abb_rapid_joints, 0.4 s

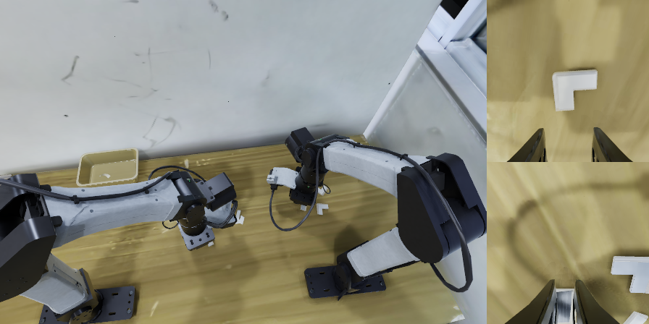R joints 19 88 48 -50 -1 -50, 225 -230 37, 0 2 -100, 93 -37 -1, 14. L joints -61 97 60 -53 1 9, 134 58 47, -2 -2 -100, -94 -35 2, 33. Camera -79 3 729, 54 -11 -84, -10 -99 6
T_ROB_R: MoveAbsJ [18.8,87.9,48.1,-49.9,-1.4,-49.9], vmax, fine, tool0;
T_ROB_R: g_MoveTo 14.4;
T_ROB_L: MoveAbsJ [-61.1,97.1,60.0,-52.7,1.3,8.7], vmax, fine, tool0;
T_ROB_L: g_MoveTo 32.7;

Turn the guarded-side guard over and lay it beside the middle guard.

T_ROB_R: MoveAbsJ [19.1,90.6,45.5,-46.0,-0.1,-49.2], vmax, fine, tool0;
T_ROB_R: g_MoveTo 9.8;
T_ROB_L: MoveAbsJ [-61.5,100.6,58.6,-49.3,0.2,6.6], vmax, fine, tool0;
T_ROB_L: g_MoveTo 31.6;
